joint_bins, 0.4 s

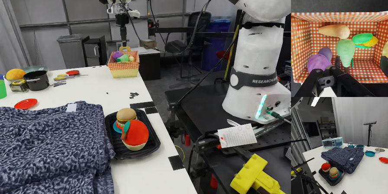R joints -35 57 -47 -72 42 111 -76, 316 -674 177, -1 1 -100, 12 99 0, 69. Camera 416 467 416, -16 -87 -46, -98 20 -5

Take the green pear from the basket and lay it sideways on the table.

128 134 121 132 135 124 122 202
